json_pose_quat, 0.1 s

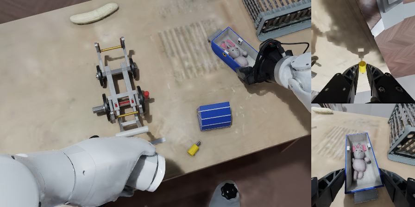R 583 -361 31, 61 20 -77, 32 -95 0, 75. L 387 118 52, 19 37 -91, -88 47 0, 17. Camera 175 26 1003, 35 -9 -93, -26 -97 0
{"right": {"position": [0.583, -0.361, 0.031], "rotation": [0.053, -0.928, -0.151, -0.337], "gripper": 0.075}, "left": {"position": [0.387, 0.118, 0.052], "rotation": [0.182, -0.503, 0.837, 0.112], "gripper": 0.017}}

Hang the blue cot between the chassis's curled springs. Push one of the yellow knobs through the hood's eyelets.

{"right": {"position": [0.576, -0.356, 0.031], "rotation": [0.037, -0.935, -0.098, -0.339], "gripper": 0.060}, "left": {"position": [0.391, 0.117, 0.057], "rotation": [0.188, -0.501, 0.838, 0.109], "gripper": 0.002}}
